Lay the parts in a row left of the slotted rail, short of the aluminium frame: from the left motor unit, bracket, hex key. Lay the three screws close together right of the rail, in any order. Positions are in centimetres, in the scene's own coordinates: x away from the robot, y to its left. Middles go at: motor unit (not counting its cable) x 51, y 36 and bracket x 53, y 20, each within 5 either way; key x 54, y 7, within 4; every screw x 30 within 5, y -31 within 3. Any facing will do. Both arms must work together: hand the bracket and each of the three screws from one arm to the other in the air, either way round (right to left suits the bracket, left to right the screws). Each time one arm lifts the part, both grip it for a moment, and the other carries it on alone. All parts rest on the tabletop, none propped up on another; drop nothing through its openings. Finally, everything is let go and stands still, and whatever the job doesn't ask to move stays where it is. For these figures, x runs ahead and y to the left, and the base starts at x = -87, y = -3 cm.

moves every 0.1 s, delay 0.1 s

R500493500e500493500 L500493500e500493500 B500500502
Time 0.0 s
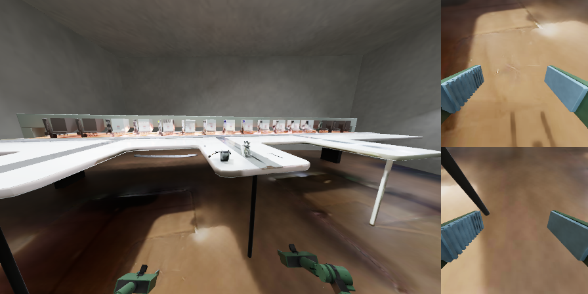C512 R600687397499565576600500502086e607657260 L404705383500566576600501498086e399660245 E500512

R502484500e501486500 L500486500e501486500
R502481500e502482500 L500482500e501482500
R501481500e501482500 L500482500e501482500
R501481500e501482500 L501482500e501482500
R502481500e501482500 L500482500e500482500
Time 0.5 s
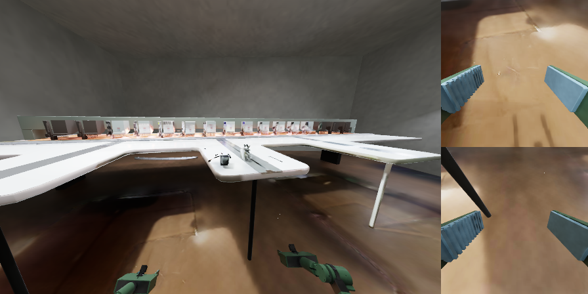C512 R598693394499565576600500502086e605664258 L402711380500566575600501499086e397666242 E500512

R502481500e501482500 L500482500e500482500
R501481500e501482500 L500482500e500482500
R501481500e501482500 L500482499e500482500
R501482500e501482500 L500482500e500482500
R501481500e501482500 L500482500e500482500
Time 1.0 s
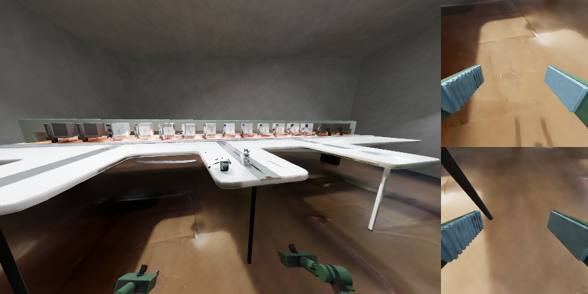C512 R599689397499565576600500501086e605660260 L403707384501566576600501498086e397662246 E500512

R501481500e501482500 L500482500e501482500
R502481500e501482500 L500482500e501482500
R502481501e501482500 L500482500e500482500
R501481500e500482500 L500483500e500482500
R501481500e501482500 L500482500e500482500
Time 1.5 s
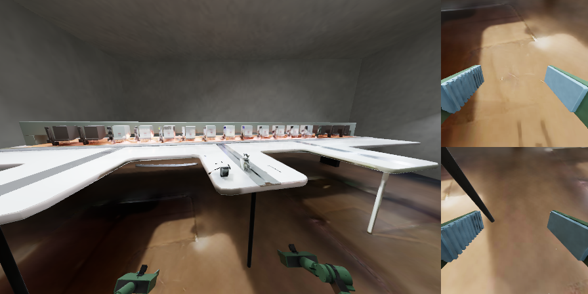C512 R598690398499565576600500501086e605661261 L403708384500565576600501498086e397663245 E500512

R501481500e501482500 L501482500e500482500
R501481500e501482500 L500482500e500482500
R502481500e501482500 L500482500e500482500
R502482500e501482500 L500482499e500482500
R501482500e501482500 L500482500e501482500
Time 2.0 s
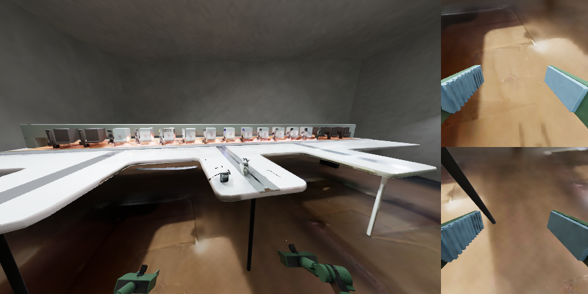C512 R595693399499565576600500502086e602664262 L400712385500565576600501499086e395667246 E500512

R501481500e501482500 L500483500e501482500
R501481500e501482500 L500482500e500482500
R501481500e501482500 L500482500e500482500
R502481500e501482500 L500482500e500482500
R502481500e501482500 L500482500e500482500
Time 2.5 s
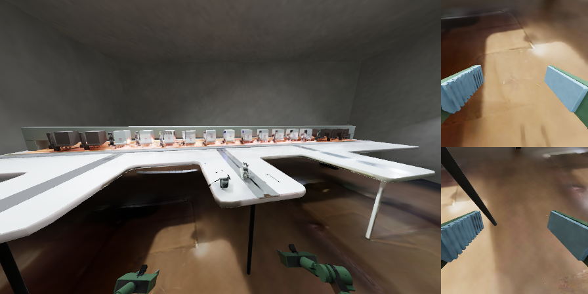C512 R599693403498565576600500503086e608664266 L404711386499565576600501500086e400667248 E500512

R501481500e501482500 L501482500e500482500
R501481500e501482500 L501482500e500482500
R502481500e501482500 L500482500e500482500
R501481500e500482500 L500482500e500482500
R501481501e501482500 L500482500e500482500
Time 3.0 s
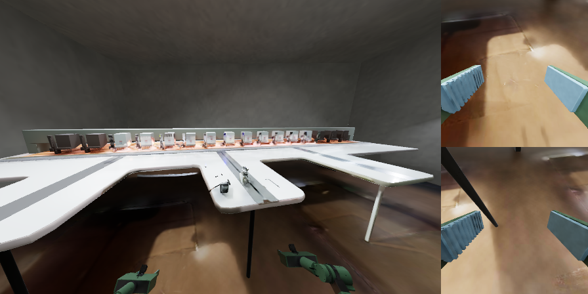C512 R598684397499565576600500501086e604655260 L402702383501565576600501498086e396658245 E500512

R502481500e501481500 L500483500e500482500
R502482500e501482499 L500483500e500482500
R501482500e501482500 L500482499e500482499
R501481500e501482500 L500482499e500482499
R501481500e501482500 L500482500e500482500
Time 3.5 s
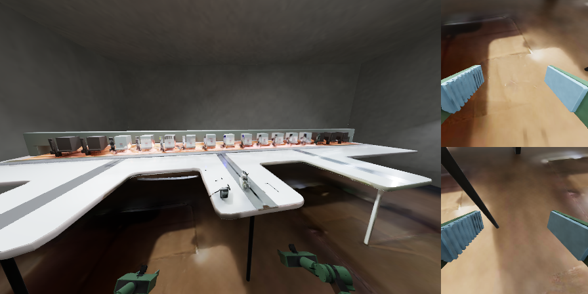C512 R597690396499565576600500502086e605661260 L402708382500566575600501499086e397663243 E500512

R501481500e501482500 L500482500e501482500
R502481500e501482500 L500482500e500482500
R501481500e500482500 L500482500e500482500
R500482500e500482500 L500482500e500482500
R500482500e500482500 L500482500e500482500
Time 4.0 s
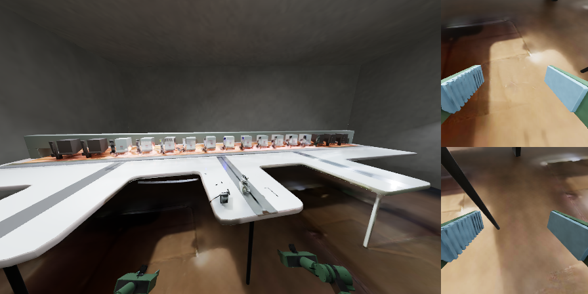C512 R600685400498565576600500503086e609656263 L405703384499566576600501500086e401658245 E500512

R501482500e501482500 L500482500e500482500
R501482500e501482500 L500482500e500482500
R500481500e500482500 L500482500e500482500
R501483500e500483500 L500484500e500483500
R501491500e500490500 L500491500e500490500
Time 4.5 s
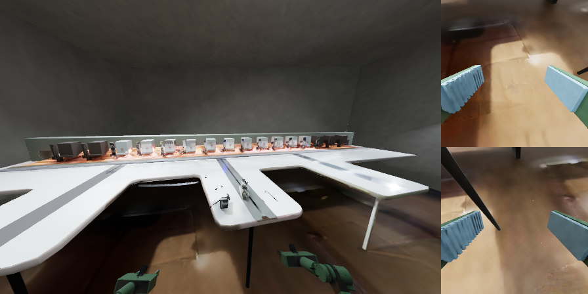C512 R598689398499565576600500502086e605661261 L402707384500566576600501498086e397663245 E500512

R500496500e500497500 L500497500e500497500
Re500500500 Le500500500
Re501500500 Le500500500
Re501500500 Le500500500
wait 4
E500671
E500671
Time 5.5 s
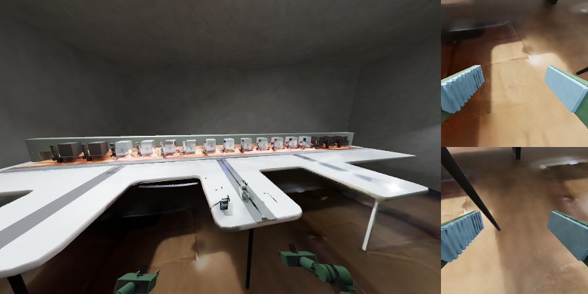C512 R598692400497565576600500504086e608664263 L403711381498566575600501501086e401666243 E500512

E500629
E500559
E500513
hold
hold
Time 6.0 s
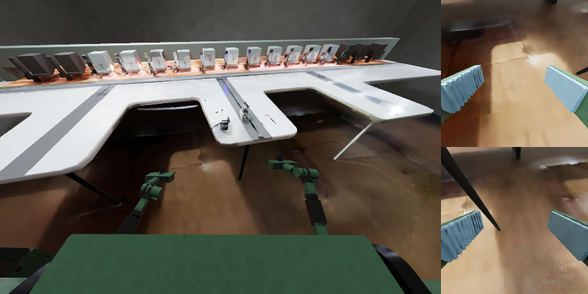C546 R599682389499565576600500502086e605653252 L403701375500566575600501498086e396656236 E500546

L497499499e497499498
L490499496501499498500e489498494
L480498491502499496500e477497488
L471496487503499495500e465494482
L464493484503498493500e455490478
L459487481504498492500e447485475
L458480479505499490500e440478472
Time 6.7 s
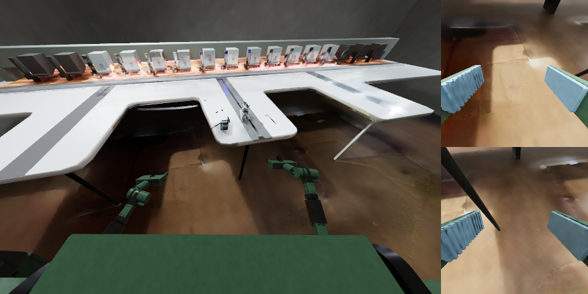C546 R599682389499565576600500502086e605653252 L390698370505562579600491501086e381652229 E500546

L461472478505500489500e435470472
L466464479505501488500e431461475
L474457480504503486500e430453479
L484452481503504484500e432445485
L496448483502505483500e435438492
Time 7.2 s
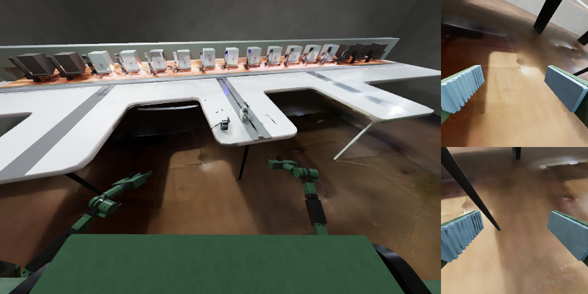C546 R599682389499565576600500502086e605653252 L373679359520551583594467498086e347633217 E500546

L509446483500507482500e439433500
L520447484497507481500e446430509
L530450484495507480500e453429518
L539456483493508480500e461430526
L545462482491508480500e469434533
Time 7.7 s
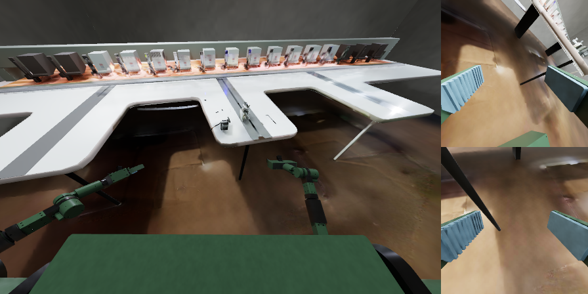C546 R599682389499565576600500502086e606653252 L383652351546542578575435491086e319599220 E500546

L547467482489507480500e478440537
L548473481488507483500e485446540
L546479481486505484500e491454541
L542485482486503485500e496461539
L536490483488503488500e500470535
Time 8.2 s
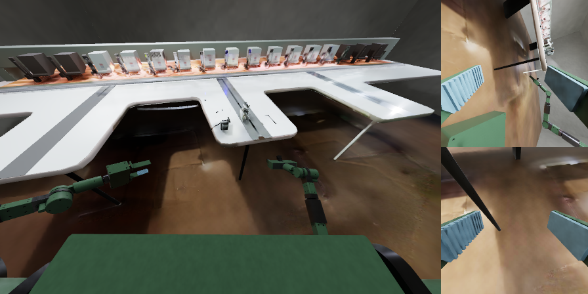C546 R599682389499565576600500502086e606653252 L407636342567537564548412501086e310571239 E500546

L529492486489502491500e501476529
L522499486491502494500e502485522
L512496495496501496500e501491512
L505496500e501496505
L501501498
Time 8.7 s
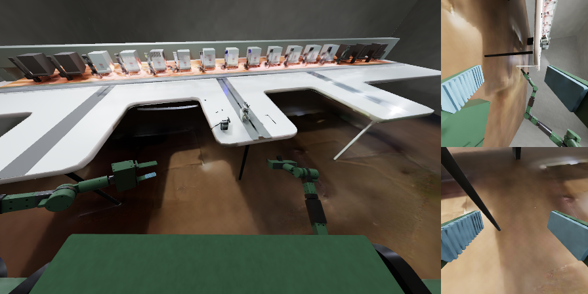C546 R599682389499565576600500502086e606653252 L418633337574536557536407512086e310561250 E500546

hold
hold
hold
L500501500499500501500e500498502
L501503502499502504500e501494508
L501506504498505507500e503488516
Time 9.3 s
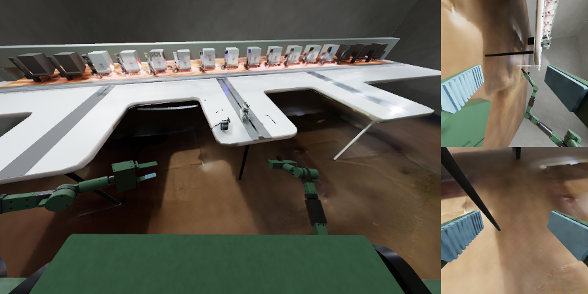C546 R599682389499565576600500502086e606653252 L418633337574538556537408513086e310560252 E500546

L503510505497508511500e506482525
L503511508497510515500e509477533
L505511511496512517500e513473540
L506511514496512520500e518471545
L508508518496512522500e524471549
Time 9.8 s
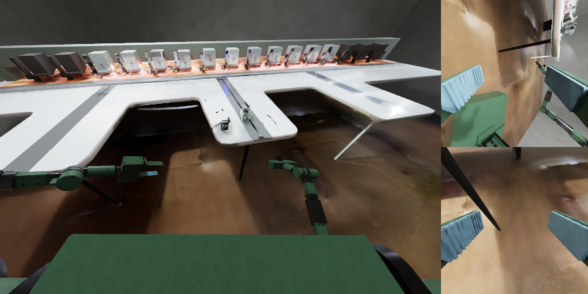C546 R599682389499565576600500502086e606653252 L420638341570558542560421510086e316550267 E500546

L512505521498513524500e531470554
L519499523499513524500e539471557
L527493524499512524500e546474558
L537488523501511523500e553477557
L548483520502510521500e560481555
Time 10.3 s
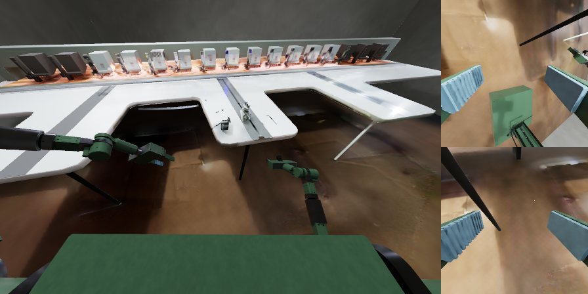C546 R599682389499565576600500502086e606653252 L429638354545585527589454497086e335536295 E500546

L557479515504509520500e566486552
L566475507504508518500e571491547
L573473497504508515500e574496542
L577471486505507512500e576500535
L578471476505506510500e577504528
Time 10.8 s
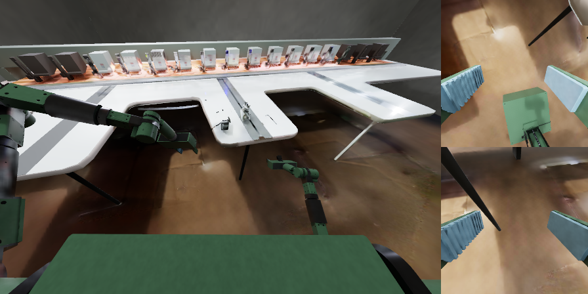C546 R599682389499565576600500502086e606653252 L462625359520593530597485482086e370531319 E500546

L575472467503506508500e576508522
L571473459502505506500e574510515
L564474454501504505500e570512509
L555476451501504504500e565513504
L546479452500504503500e558513500
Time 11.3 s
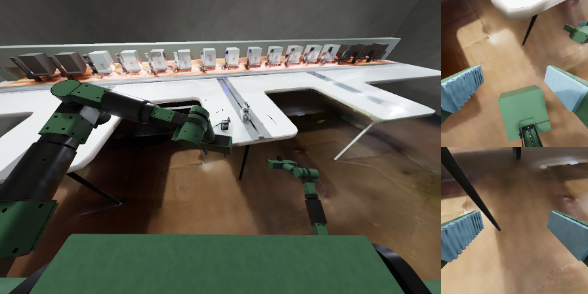C546 R599682389499565576600500502086e605653252 L499610341512593535597497475086e407536328 E500546

L538481455499503502500e551512497
L529484460498502502500e543510495
L521488466499503502500e534508495
L514491475499502502500e525506495
L507495484e514504497
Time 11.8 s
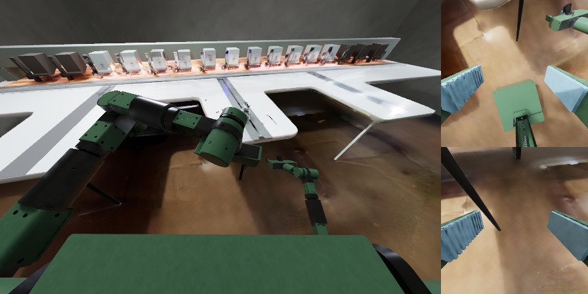C546 R599682389499565576600500502086e605653252 L515601321511594534596499472086e430541327 E500546

L502499493e505501499
L499501497
L498501498
L498500498
L499500498
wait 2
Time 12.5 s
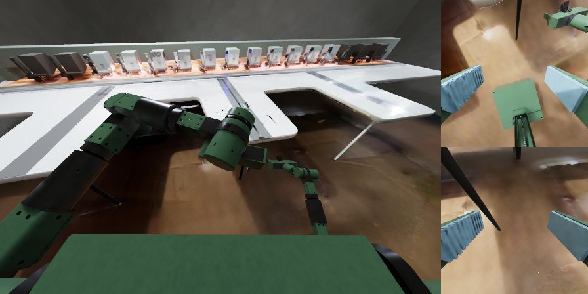C546 R599682389499565576600500502086e605653252 L516600319510594533596499472086e433542326 E500546

hold
hold
R508498498501501501500e506500496
R527490491505503502500e523499483
R547479480509504503500e544496465
R560466469512504504500e562488450
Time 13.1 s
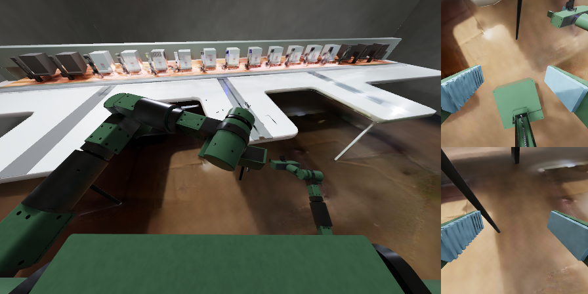C546 R605679387499561580600502499086e613652246 L516600319510594533596499472086e433542326 E500546

R560452461515503505500e574477440
R549439455516500506500e580463436
R529433452514495508500e580449439
R507432452511491509500e574438447
R488438455507489509500e564434458
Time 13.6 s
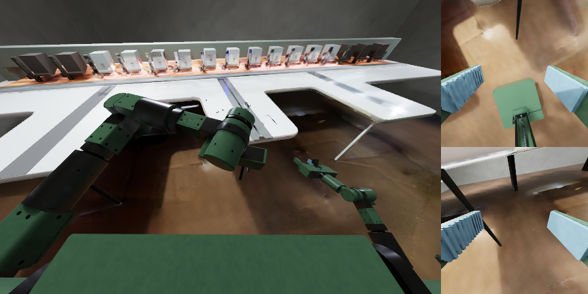C546 R628649366492537593599517502086e649636218 L516600319510594533596499472086e433542326 E500546

R477449460504489509500e551438471
R477463469502491508500e537449482
R483480481500494505500e521468491
R493493492500497501500e508487497
R499499498
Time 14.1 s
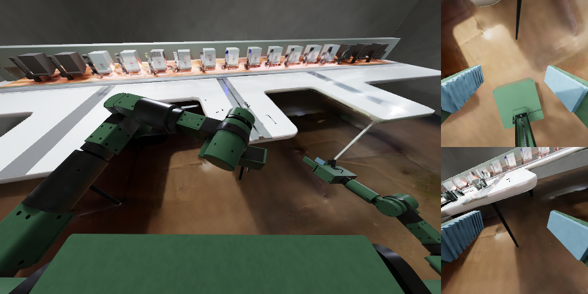C546 R620628350474528592594529518086e671612206 L516600319510594533596499472086e433542326 E500546

hold
hold
hold
R504499500499500500500e502497500
R515497498496501498500e510485500
R528494494492502496500e520467500
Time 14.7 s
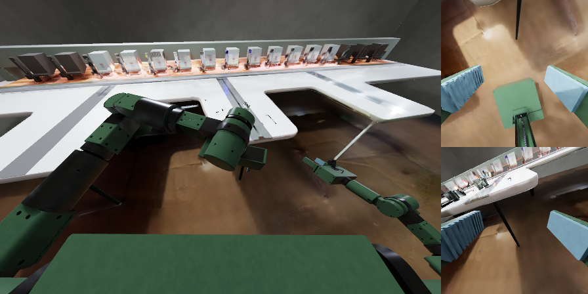C546 R619628350473528592594530519086e671611205 L516600319510594533596499472086e433542326 E500546

R537487493489502494500e527449502
R537480493486502492500e531435509
R532473494485501490500e531423517
R520468496484499489500e527416527
R504466499483498490500e521413538
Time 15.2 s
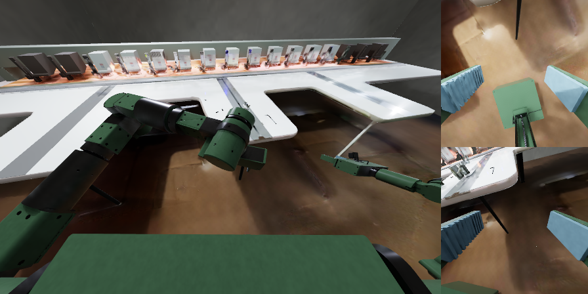C546 R638618346482553583598519509086e685579211 L516600319510594533596499472086e433542326 E500546

R487465501484496490500e512414549
R471469501484494489500e503419558
R458477499483493490500e494428565
R450484496484492491500e487441566
R449490493486492492500e482454562
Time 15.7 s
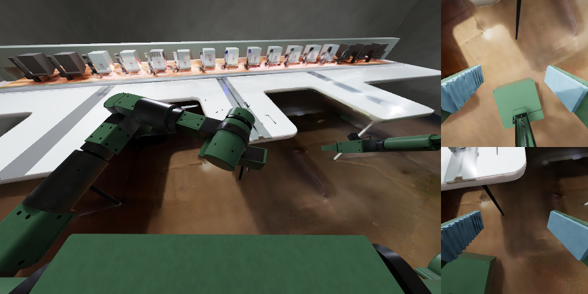C546 R626602346487578562599505513086e689539237 L516600319510594533596499472086e433542326 E500546

R454496491488493494500e481466553
R464498491491495496500e484477540
R478500494495497497500e489488524
R492500497e496496510
hold
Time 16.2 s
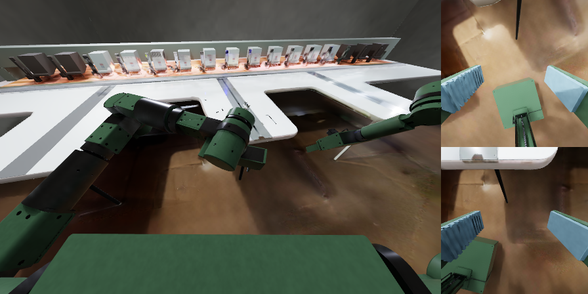C546 R608600343489587548598500522086e682525259 L516600319510594533596499472086e433542327 E500546

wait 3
B505501500
B510501500
B515502500
B518502500
B519503500
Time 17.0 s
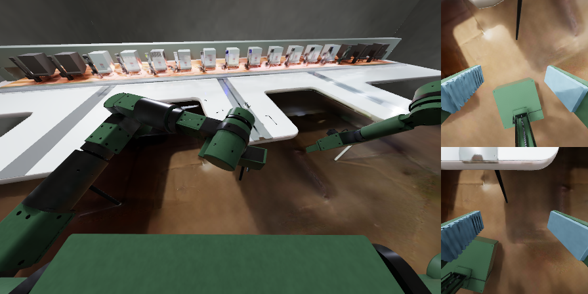C547 R608601345489587547597500523086e683526262 L517602320510594533596499473086e434544327 E500546

B519503500
B519503500
B519503500
B519503500
B519503500
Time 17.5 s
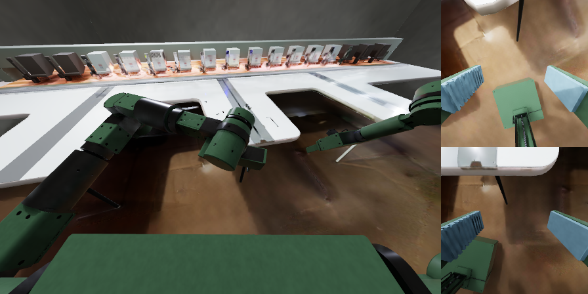C546 R605599345490587547598500522086e679524262 L513600321510594533596499472086e430542329 E500546

B519503500
B520503500
B520503500
B520503500
B519503500
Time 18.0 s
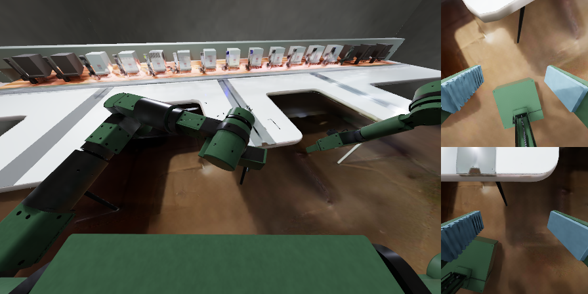C546 R608600346490587547598500522086e682525262 L517600322510594533596499472086e434542330 E500546

B519503500
B519503500
B519503500
B519503500
B519503500
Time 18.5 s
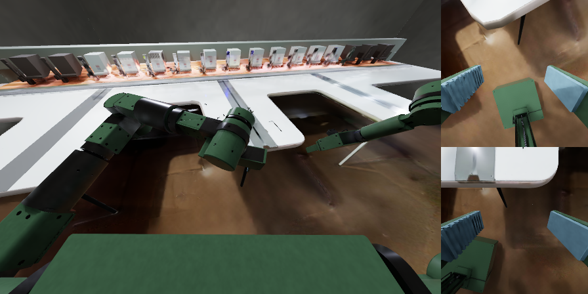C546 R607598346490587547598500521086e681523262 L516599322510594533596499471086e432541331 E500546

B519503500
B519503500
B520503500
B520503500
B520503500
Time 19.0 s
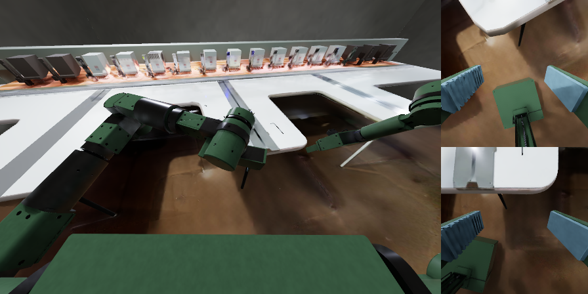C546 R609605347490587547598500522086e683529263 L518605323510594533596499471086e435547331 E500546

B519503500
B519503500
B519503500
B519503500
B519504500
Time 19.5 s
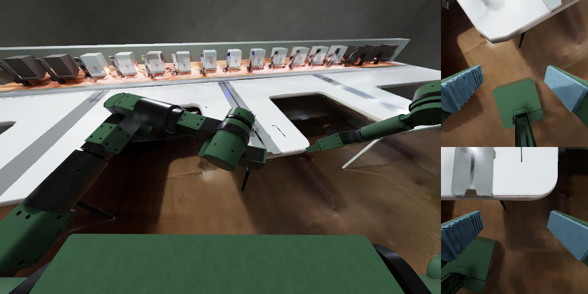C546 R610600344490587547598500521086e683525260 L518600321510594533596499471086e435542330 E500546

B519504500
B519503500
B519503500
B520503500
B520503500
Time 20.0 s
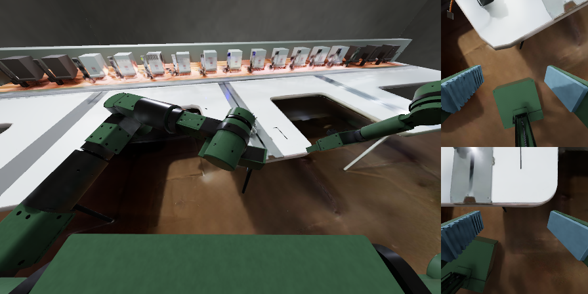C546 R604599347490587547598500522086e677524263 L512599323510594533596499472086e429541331 E500546

B520503500
B519503500
B519503500
B519503500
B519503500
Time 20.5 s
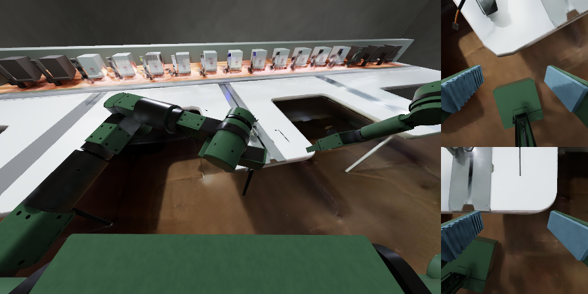C545 R606598347490587547598500521086e679523263 L514598324511594533596499471086e431540333 E500546

B519503500
B519503500
B519503500
B519503500
B519503500
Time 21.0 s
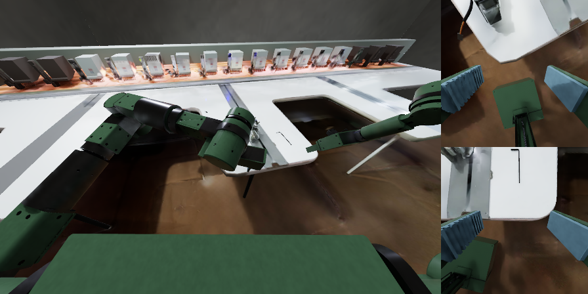C546 R609600347489587547597500522086e684525264 L518600323510594533596499472086e435542331 E500546

B520503500
B520503500
B520503500
B519503500
B519503500
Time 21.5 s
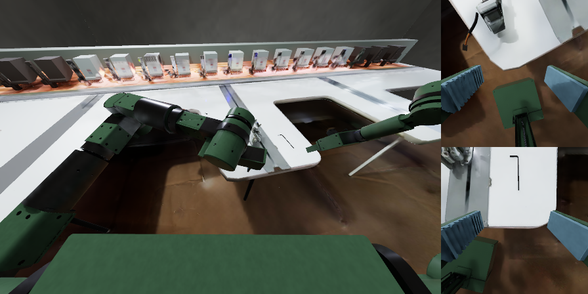C546 R608601346490587547598500522086e682526262 L517601322510594533596499471086e434543330 E500546

B519503500
B519503500
B519503500
B519503500
B519503500
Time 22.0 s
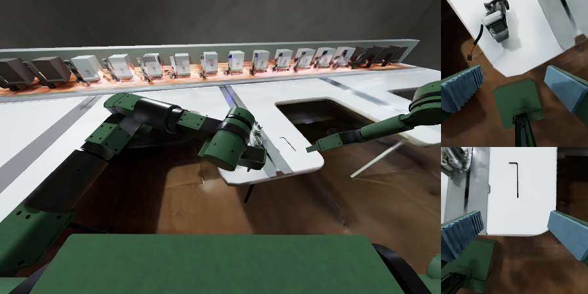C546 R608600346490587547597500522086e682525263 L517601322510594533596499472086e434543330 E500546

B519503500
B519503500
B520503500
B520503500
B520504500
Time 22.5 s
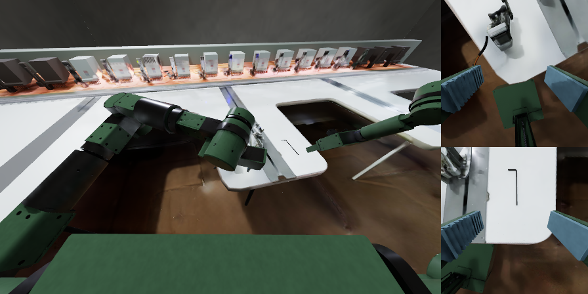C546 R605598347490587547598500522086e678523263 L513598323510594533596499472086e430540331 E500546

B519504500
B519503500
B519503500
B519503500
B519503500
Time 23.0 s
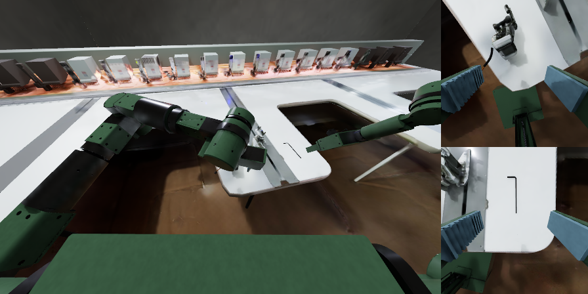C546 R609601343490587547598500521086e682526259 L517601320510594533596499471086e434543328 E500546

B519503500
B519503500
B519503500
B520503500
B520503500
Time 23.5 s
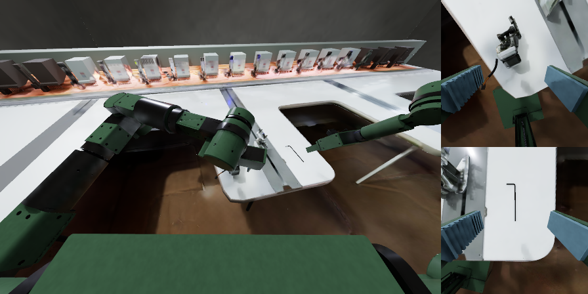C546 R608599347490587547598500522086e681524263 L516600323510594533596499472086e433542331 E500546

B520503500
B519503500
B514503500
B509502500
hold
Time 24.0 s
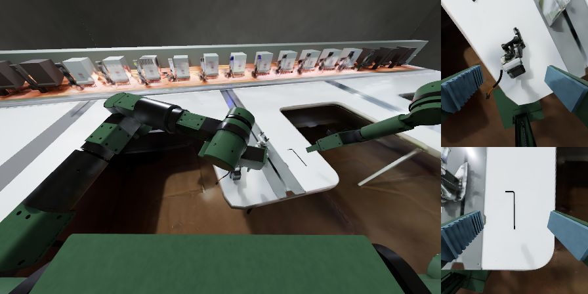C546 R607601345490587547597500522086e681526262 L516602321510594533596499472086e433544328 E500546

hold
hold
hold
R499505503500500500460 L500504504
R498510505500499500460 L500508507500501500500
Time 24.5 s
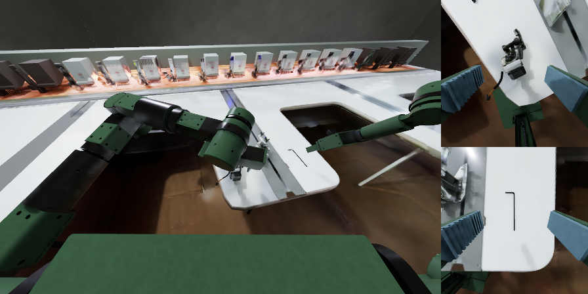C546 R612601346490587547598500521078e685526263 L520601323510594533596500471086e437544331 E500546

R498519508500499500463 L500515508
R497526511500500500482 L501520509
R497529510500500500492 L501517505
R498529507 L500512502
R499521503 L500506500
